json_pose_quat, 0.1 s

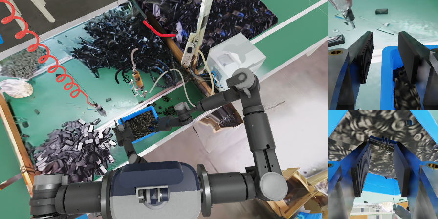R 379 30 71, 20 57 -80, -91 41 6, 24. L 403 224 118, 77 35 -54, 37 -93 -6, 28. Camera 13 -36 1282, 36 -1 -93, -6 -100 -1
{"right": {"position": [0.379, 0.030, 0.071], "rotation": [0.250, -0.508, 0.800, 0.197], "gripper": 0.024}, "left": {"position": [0.403, 0.224, 0.118], "rotation": [0.118, -0.865, -0.152, -0.463], "gripper": 0.028}}

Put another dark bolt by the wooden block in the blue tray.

{"right": {"position": [0.383, 0.031, 0.070], "rotation": [0.257, -0.534, 0.785, 0.180], "gripper": 0.006}, "left": {"rotation": [0.119, -0.865, -0.152, -0.463], "gripper": 0.030}}
